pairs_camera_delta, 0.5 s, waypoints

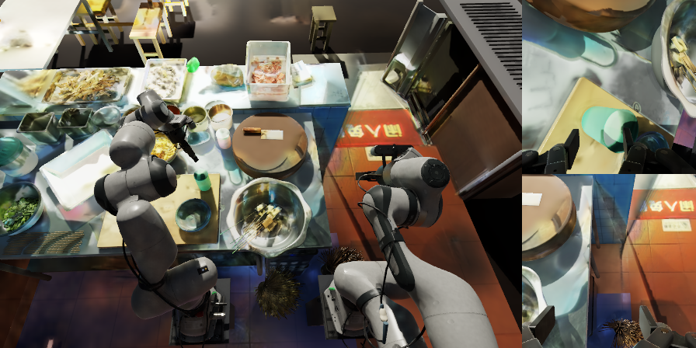R 399 9 983, -2 3 100, 100 0 2, 89. L -313 -75 1278, 44 71 55, 45 35 -82, 51. Camera 1249, 0 -50 -87

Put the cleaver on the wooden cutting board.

L: position x=+156 y=-132 z=+88 rotation rx=+34.1 ry=+8.6 rz=+5.6 grip=+1
